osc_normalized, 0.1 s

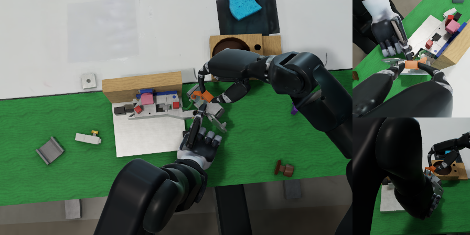R 485 -56 176, -45 38 -81, 72 69 -7, 22, tips 7 97 172, 8 138 186, -6 94 121, -25 98 124, -43 98 120. L 466 -45 101, 96 -29 1, 2 2 -100, 54, tips 5 106 165, 5 181 167, 14 113 108, 34 116 106, 51 119 104. Camera 306 23 1218, 13 -1 -99, -5 -100 0

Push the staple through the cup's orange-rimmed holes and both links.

[-0.001, 0.000, -0.016, 0.000, 0.000, 0.000, 1.00, 0.000, 0.000, 0.000, 0.000, 0.000, 0.000, 0.000, 0.000, 0.000, 0.000, 0.000, 0.000, 0.000, 0.000, 0.000, 0.000, 0.000, 0.000, 0.000, 0.000, 0.000, 0.86, 0.000, 0.000, 0.000, 0.000, 0.000, 0.000, 0.000, 0.000, 0.000, 0.000, 0.000, 0.000, 0.000, 0.000, 0.000]
